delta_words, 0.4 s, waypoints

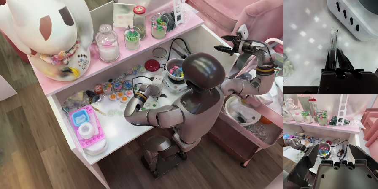R 372 673 719, -78 31 55, 59 5 81, 82. L 106 990 639, 26 84 47, 94 -12 -31, 8. Camera 1005, 1 84 54, 100 -1 0

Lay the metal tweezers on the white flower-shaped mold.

R tipaway 0 L left 21 up 37 near 29 tipaway 1 tipright 1 close 8
